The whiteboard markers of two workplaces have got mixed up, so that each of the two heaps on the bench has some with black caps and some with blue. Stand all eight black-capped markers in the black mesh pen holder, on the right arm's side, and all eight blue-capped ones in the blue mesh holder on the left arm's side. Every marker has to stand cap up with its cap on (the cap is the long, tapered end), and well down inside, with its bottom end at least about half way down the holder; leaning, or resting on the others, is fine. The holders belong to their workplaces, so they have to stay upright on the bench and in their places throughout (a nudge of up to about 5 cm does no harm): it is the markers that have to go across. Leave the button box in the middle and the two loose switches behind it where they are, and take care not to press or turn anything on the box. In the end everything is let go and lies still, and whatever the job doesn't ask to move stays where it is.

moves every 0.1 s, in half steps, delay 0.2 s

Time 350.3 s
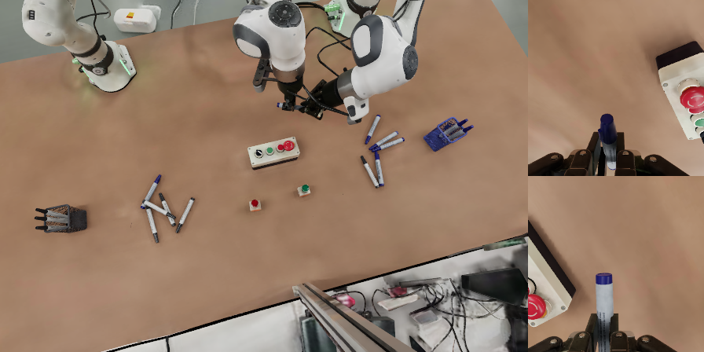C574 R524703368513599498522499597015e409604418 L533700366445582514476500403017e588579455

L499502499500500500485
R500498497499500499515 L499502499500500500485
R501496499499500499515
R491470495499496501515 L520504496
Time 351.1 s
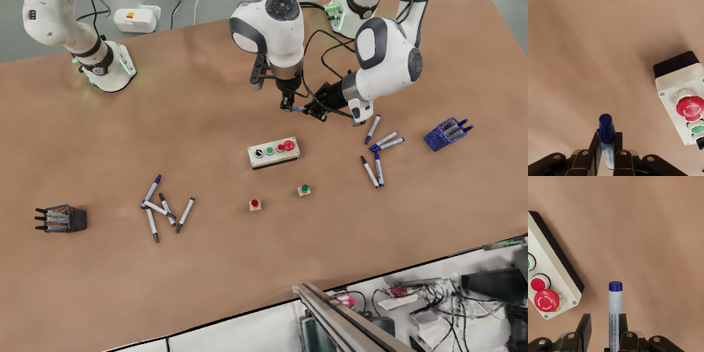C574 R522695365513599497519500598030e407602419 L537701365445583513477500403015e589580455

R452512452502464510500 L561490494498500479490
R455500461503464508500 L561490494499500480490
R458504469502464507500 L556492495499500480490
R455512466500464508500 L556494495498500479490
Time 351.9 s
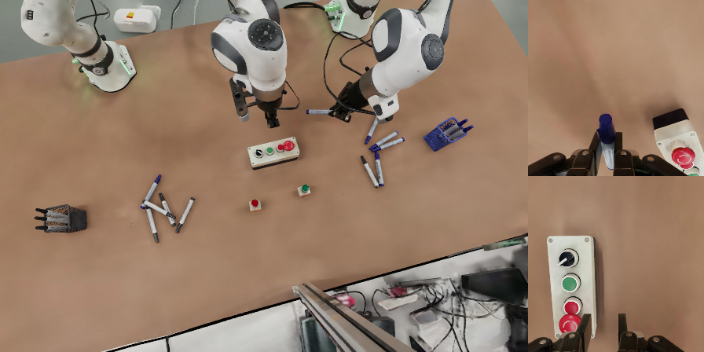C574 R504697350502600502470498595029e404598413 L559699362468594511478504403015e592578458

R458510466504464507500 L556490495499498480490
R458510463504464507500 L559490495496498480490
R455510463506464508500 L559490495496500480490
R458510466507464507500 L556492495496500480490
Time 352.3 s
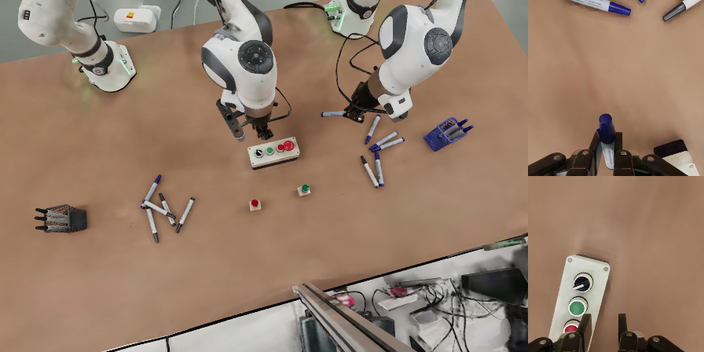C574 R495699342496600505445494583029e403598408 L571698361481598510479506402015e593577460

R460510463507464504500 L556492495498498479490
R459512462507464504500 L558492494498498479490
R458512463507464507500 L559490492496498480490
R459512462507464507500 L559488495496498480490
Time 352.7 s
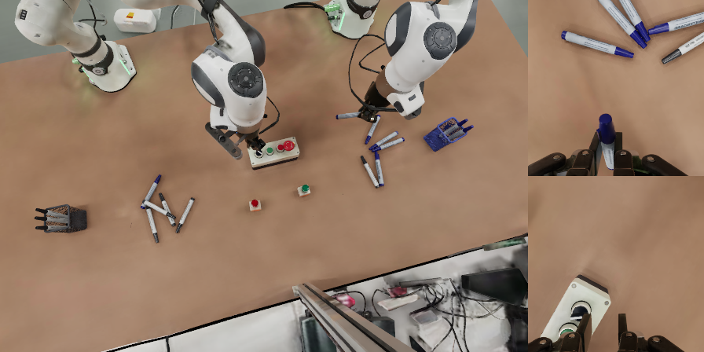C574 R486701333491599507425488565029e402599403 L583697359495600508480507402015e594577461

R462512462509464505500 L558488496496500480490
R459512462510464504500 L556490495496500480490
R459510462512464505500 L558492494496498480490
R460510463512464505500 L559492495496498480490
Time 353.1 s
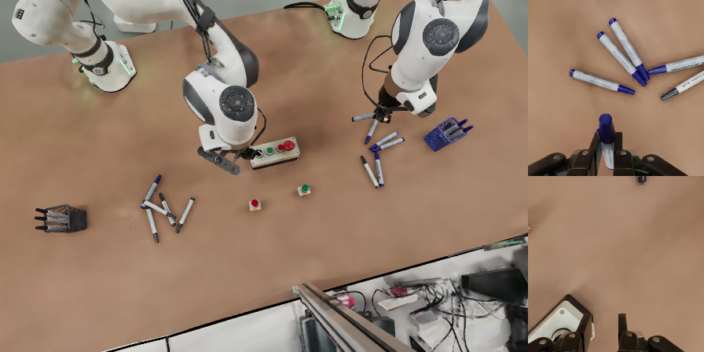C574 R476704325484598509411482542029e401600397 L595695358509599506482508402015e595576462

R460512463512464505500 L558490494496500480490
R459514462510464504500 L558490494496500480490
R459512462510466504500 L558490494496498480490
R459512462513466504500 L558492494496498480490
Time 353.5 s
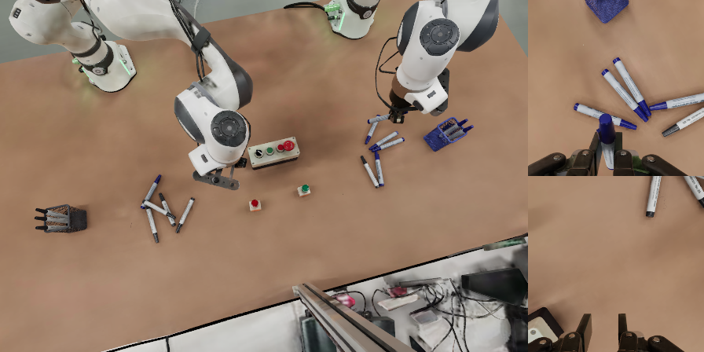C574 R467706317478597512404477515029e401603391 L607694357523597504484508402015e596576462

R459512462514464505500 L558492494496498480490
R460512460513466504500 L558492494496500480490
R462512462514466502500 L559492492496500480490
R460510463514466502500 L559492492494498480490
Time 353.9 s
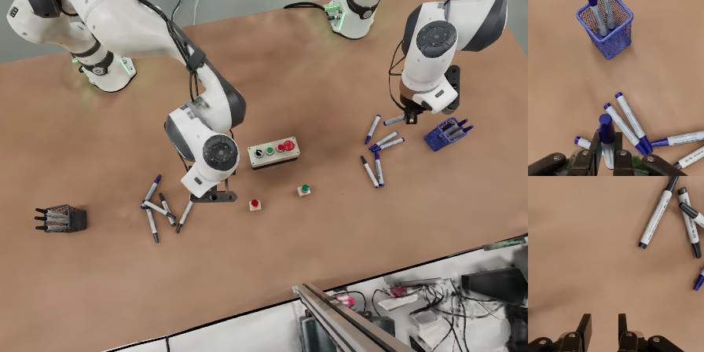C574 R457709308472595514404474487029e400607385 L618692356536593503486508401015e596576461

R458512461516466504500 L558494491494498480490
R459512462516466504500 L558492491496500480490
R462512462517466502500 L559492492497500483490
R462512462516466501500 L559492492497500483490
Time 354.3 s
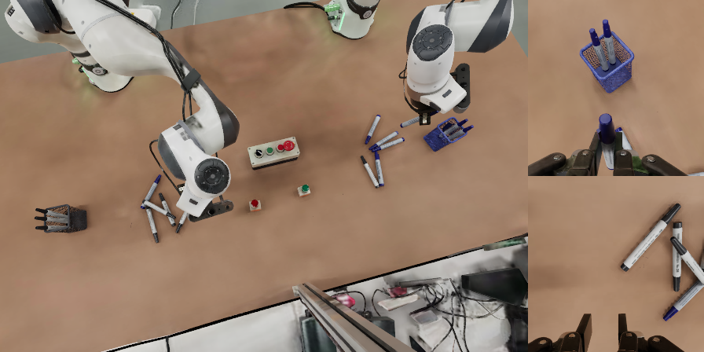C574 R448711300467593516412475460029e400612379 L630691354548588500487507401015e597577460

R459512462517468502500 L559492492497500492490
R459514462517468502500 L556494492
R460514460518468501500 L559492489
R460514460518468501500 L556492492
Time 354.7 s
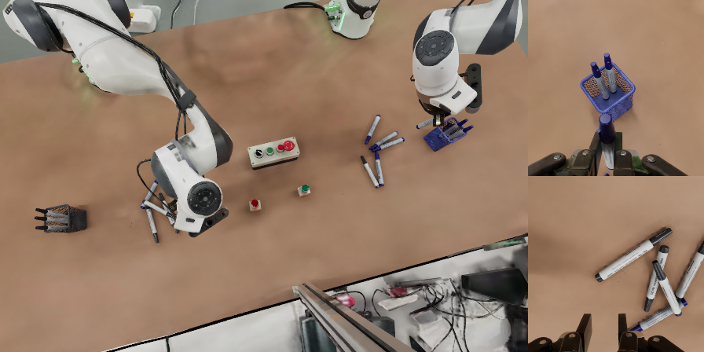C574 R439714292461590518425481437029e398618372 L642689353556583499488507401015e597577459

R478506480511482500500 L531496493
R484506482510484501500 L527498495
R481506482513480501500 L530496495
R474510475511480502500 L539496493
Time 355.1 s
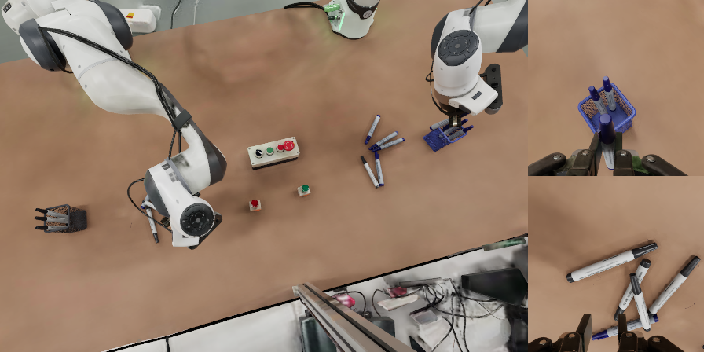C574 R432716285458588520438488422029e397626366 L651688352556583499488506401015e599578458

R485508484506490500500 L524498495
R491502492506492500500 L514500497
R493500493507490498500 L514498497
R485508489507490501500 L520496496
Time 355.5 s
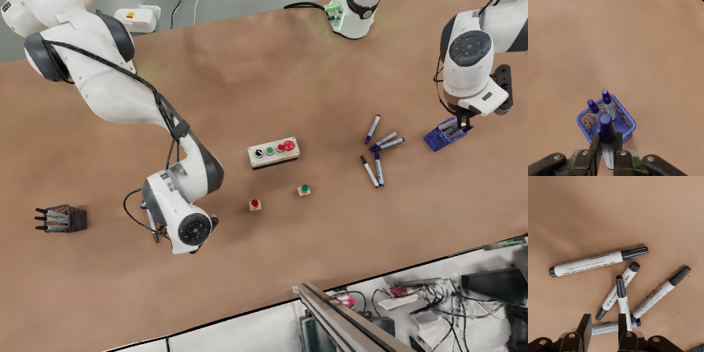C574 R427718282455587521447493415029e396631363 L656688351555583499488506401015e600578457

R488508489506492500500 L520498496
R496504493506492500500 L517500497
R493502493506492500500 L515500495
R488504492506492500500 L515498495
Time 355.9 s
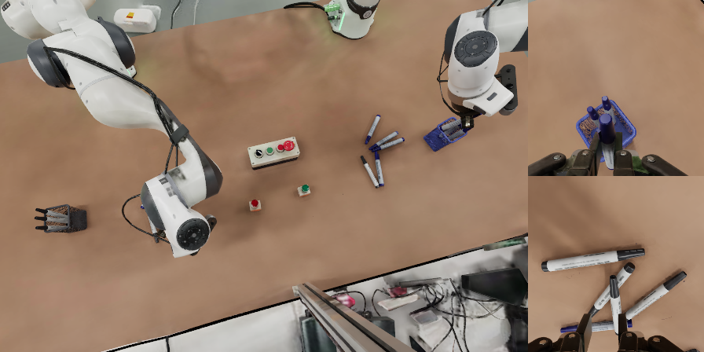C574 R425719280454586521453497412029e395634361 L659688351556583499488506401015e600578456

R493506493504494501500 L511498497
R499502499 L507498498
hold
hold
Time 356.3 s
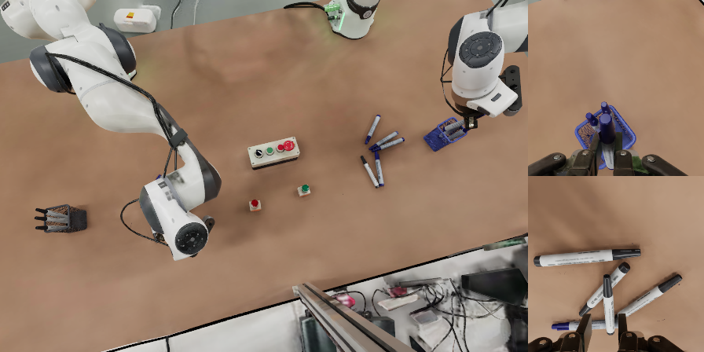C574 R423719278453585522457500410029e394637359 L661688351556583499488506401015e601579455

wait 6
R494512503 L518504498498500487490
R488526508 L538508497498500476490
R482536508 L545512496498500470490
R483532509 L541512494496500472490
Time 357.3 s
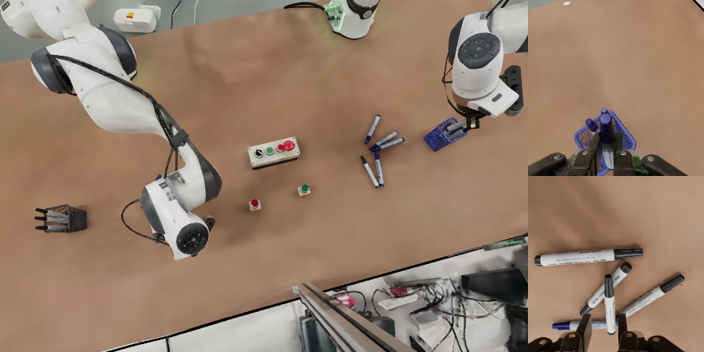C574 R422721279453585522457500409029e394637360 L664688350560580498488507401015e600579454

R485528508 L525526496497500483490
R486528506 L507548498
R487524505 L499560499
R489518503 L501550499
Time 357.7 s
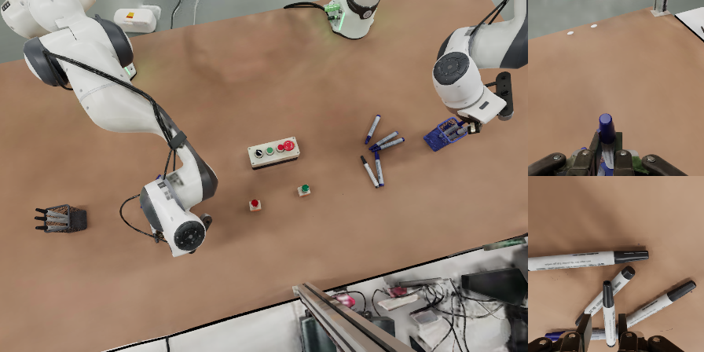C574 R419727281453585522458500409029e394632361 L671693350571570497489507401015e598582449

R493512502 L501538499
R493510502 L501530499
R497508500 L501516499
R496508499 L501514499
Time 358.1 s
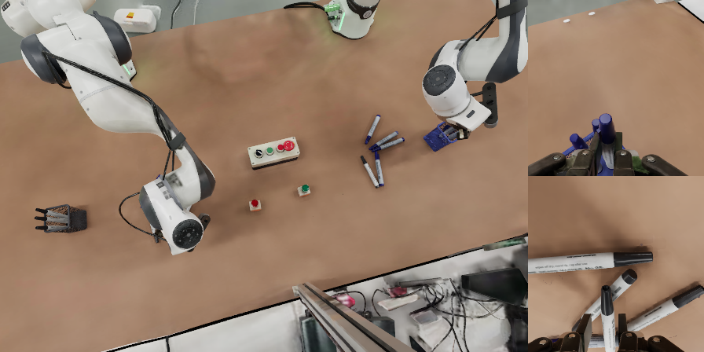C574 R417731282453585522458500409029e394630362 L671703350571571497490507401015e597586443

R494508500 L501512499
R493510502 L501518499
R494508500 L501518499
R496506499 L500512497
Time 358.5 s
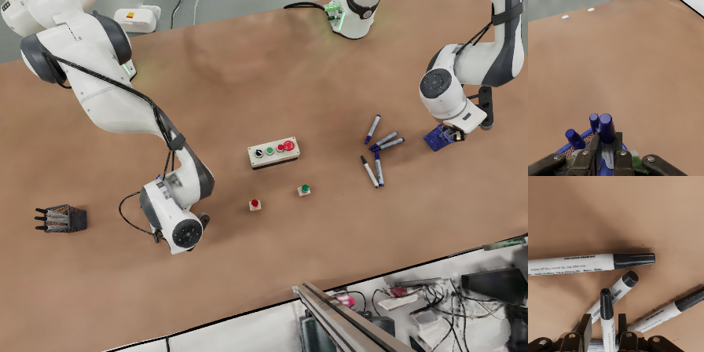C574 R416733282453585522458500409029e394630362 L671706350571571497490507401015e596587441

R496508499 L501510499
R496508499499502499470 L501510499500500500514
R497506500499502499470 L501510499500500500509
R497502500500500500473 L500504497500500500509
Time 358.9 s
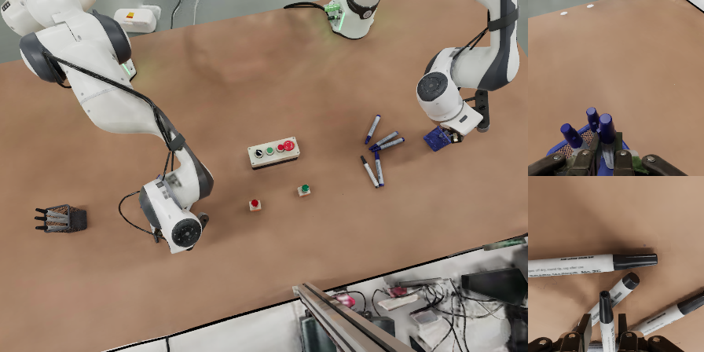C574 R415734282453585522457500410028e394629362 L671709350571570497490507401015e596589439

R500500500500500500483
R501500499500500500486
R500500497500500500486
R500500497500500500486
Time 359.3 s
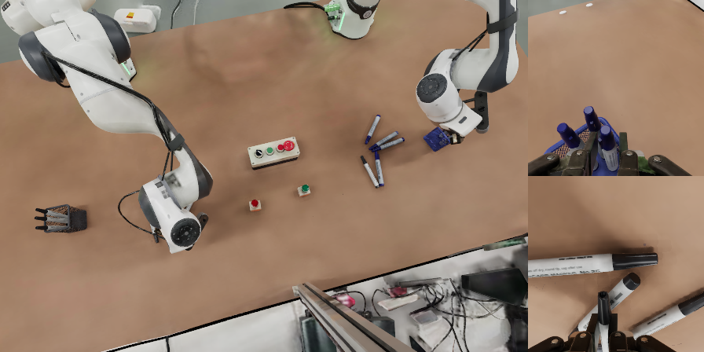C574 R415735283453585522457500410013e394629362 L671710350571571497489507401024e596589439

hold
hold
hold
hold
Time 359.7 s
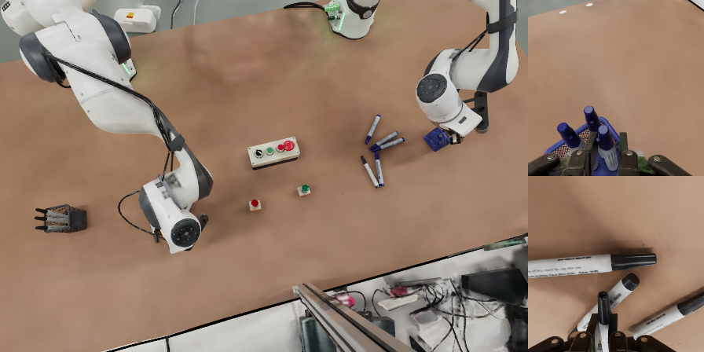C574 R415735282453585522457500410013e394629362 L671710350571571497489507401024e596589439

R497472500496504502490 L490486502
R494442500494508503490 L479472502
R494432503494508503490 L475466504
R483454503489518506490 L470474502503506503500
R470480500482528511490 L466482498507510507500
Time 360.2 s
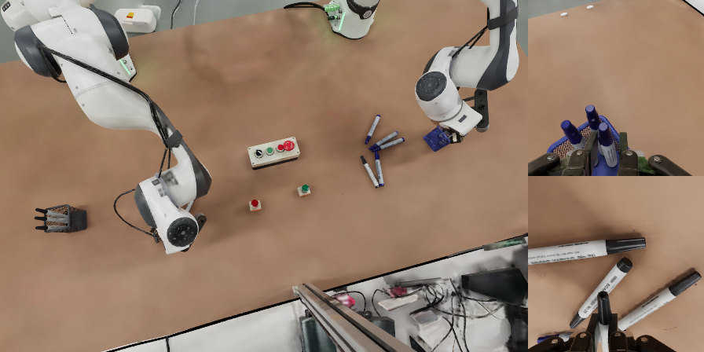C574 R415727282453585522454497411013e394626363 L669707349571570497490507401024e596588441

R465484500481530509490 L463490496510514510506
R470476500479530508490 L467494497512514511506
R470476502479532508490 L472504498510514510500
R469482501479532508490 L472506495509516511500
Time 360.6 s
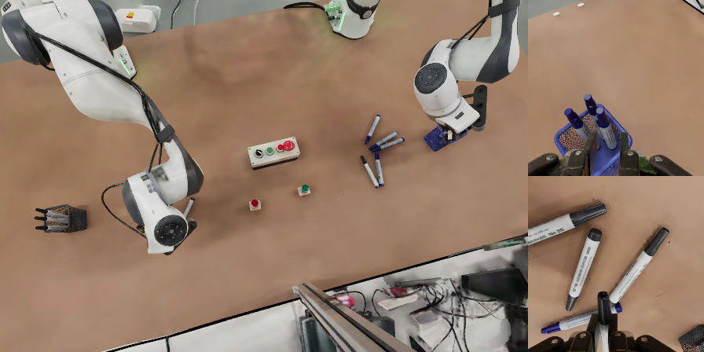C574 R409721281451585521438483423013e393620366 L662703348567574496481511402028e596585445

R469484501479530508490 L470504494509516511500
R467482500479530508490 L472506495509516511500
R470482502479530508490 L473504494510516510500
R469482501479532508490 L471506493509516511500
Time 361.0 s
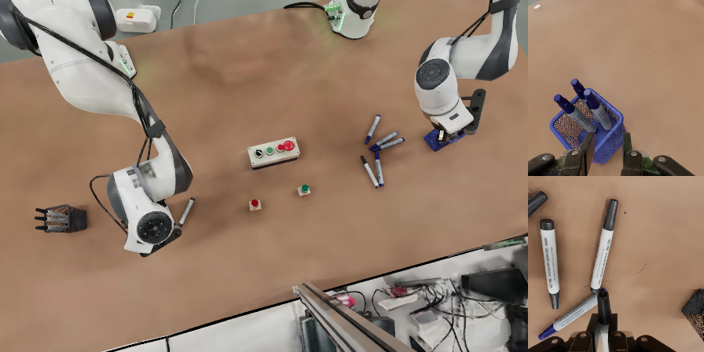C574 R402717281451585519423469444013e392614369 L656704347561579494469517406030e597584446

R466484501479532508490 L471506493509516511500
R466484501479530508490 L473506494507518510500
R469484501479530508490 L472506495507516510500
R469484501479530508490 L472508495507516510500
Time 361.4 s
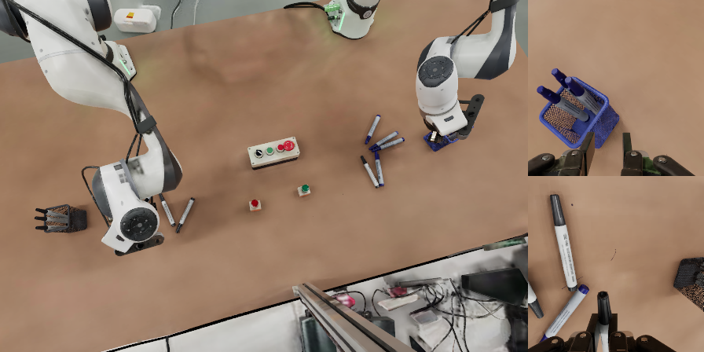C574 R395712280450585518415457469013e391609372 L650705345555583493457521412030e597583447

R467482500478530506490 L473506494507518510500
R466484501478530506490 L473506491507518510500
R466484504478530506490 L471506493507518510500
R468484503479530508490 L471508493507518510500
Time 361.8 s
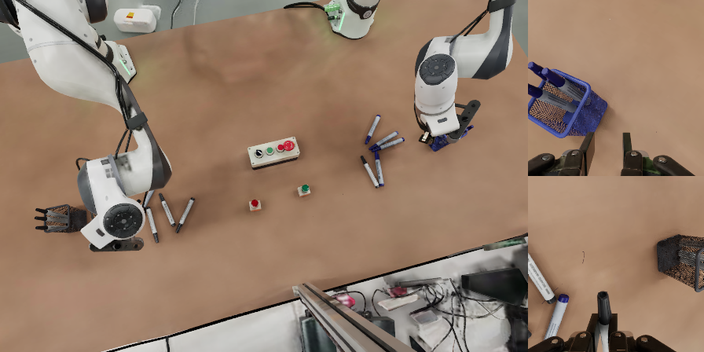C574 R389709280449585516414449497013e390605375 L644707344549587491445522419030e598583447

R467484500479530508490 L471508493505518510500
R465484500479530508490 L473508494505518510500
R465484500476530508490e485478513 L473508494505518510500
R466484501476530508490e485476513 L473508494506518511500
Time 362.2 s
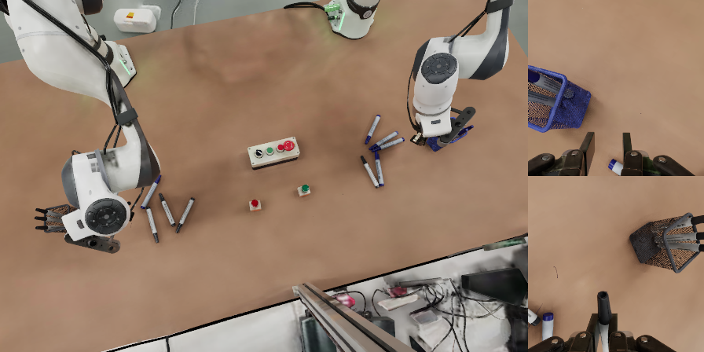C574 R382705280449584515420446525013e389601378 L638709342542590489434522429030e598583447

R466484501478530506490 L471508493505518510500
R466484501479530505490 L474506492505518510500
R466486501478530506490 L473508491503518508500
R468484503478530506490 L473510491503518508500
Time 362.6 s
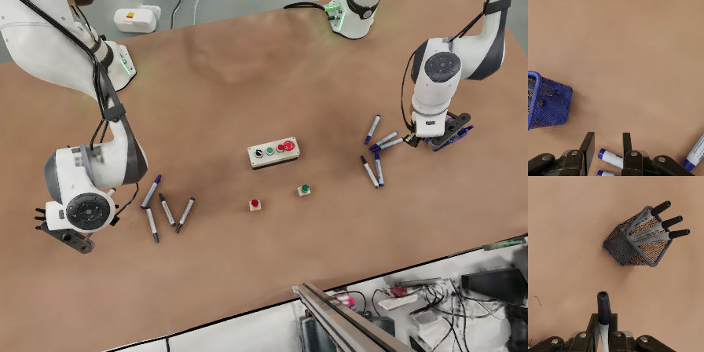C574 R374701279448584514432449552013e387598380 L632710341534593488423520439030e599583447

R466484501478530506490 L473510491503520508500
R465486500478528506490 L471512493503520508500
R465486500478528506490 L474510492503518508500
R466486501476530505490 L474510492503518508500
